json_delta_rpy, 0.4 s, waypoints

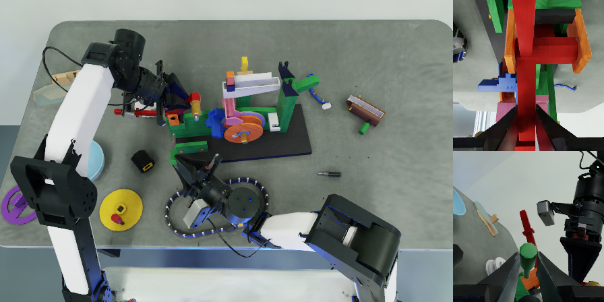R 289 128 174, 61 78 10, 41 -42 81, 15. L 431 113 191, 8 -69 -72, 99 12 -1, 14. Camera -2 7 851, 43 2 -90, 2 -100 -1

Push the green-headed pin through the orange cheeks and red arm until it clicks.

{"right": {"position": {"x": 2.6, "y": 3.7, "z": -9.9}, "rotation": {"roll": -7.5, "pitch": -13.5, "yaw": 2.2}, "grip": 0.00}, "left": {"position": {"x": -0.1, "y": -0.2, "z": 0.2}, "grip": 0.00}}
